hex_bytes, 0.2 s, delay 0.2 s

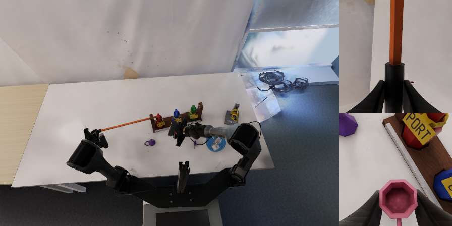R 11 958 443, -46 82 35, 26 -25 93, 36. L -445 909 423, -10 43 90, 13 90 -42, 20. Camera 1031, -2 86 52, 100 3 0

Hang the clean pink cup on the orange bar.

8318507F882E7D2642B2083680580B800800800FFF
